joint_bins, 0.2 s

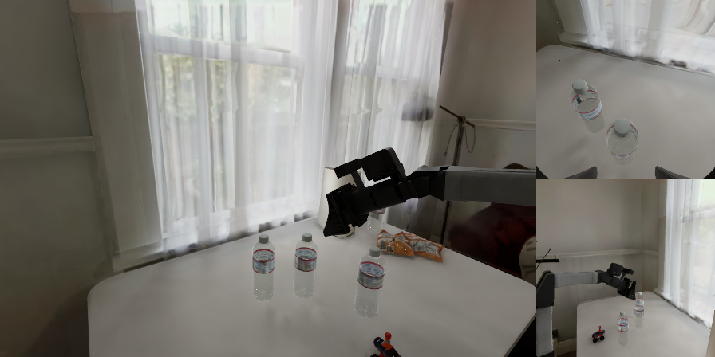R joints 15 96 89 -25 1 0, 467 128 240, 82 22 -53, 26 -97 1, 63. Camera 65 620 551, 79 -55 -28, -57 -82 1

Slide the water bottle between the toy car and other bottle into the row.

128 128 128 128 128 128 222
